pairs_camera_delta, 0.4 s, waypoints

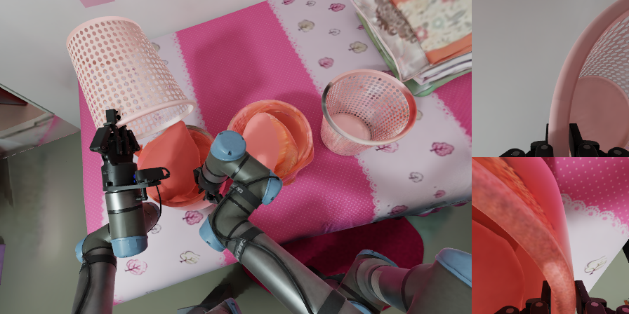R -109 127 755, -29 51 81, 61 75 -25, 25. L -284 -97 516, -11 -99 1, 21 -1 98, 16. Camera 988, -12 -32 -94

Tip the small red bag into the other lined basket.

R: position x=+1 y=+0 z=+0 rotation rx=+0.5 ry=-0.6 rz=+0.1 grip=+1 | L: position x=+13 y=+26 z=+2 rotation rx=+5.0 ry=-2.9 rz=+0.0 grip=-16
